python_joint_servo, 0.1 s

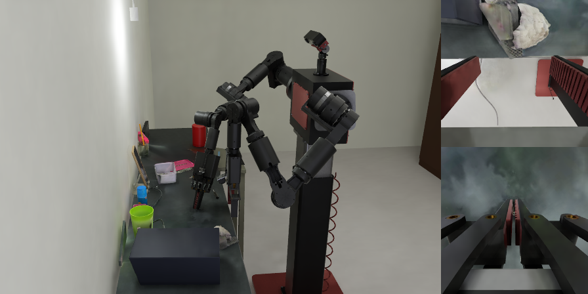R joints -16 109 65 -30 30 63 0, 491 228 19, 26 36 -89, 81 -59 0, 3. L joints 50 71 -95 -113 -47 143 -49, 376 471 121, 1 2 -100, -1 -100 -2, 86. Camera 548 1776 839, -9 -93 -34, -100 10 0
right.servo_j([-0.287, 1.894, 1.131, -0.529, 0.515, 1.105, 0.000])
right.gripper.move(0.003)
left.servo_j([0.864, 1.245, -1.657, -1.977, -0.825, 2.499, -0.848])
left.gripper.move(0.086)

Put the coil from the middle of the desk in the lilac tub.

right.servo_j([-0.282, 1.886, 1.130, -0.554, 0.521, 1.132, 0.006])
right.gripper.move(0.000)
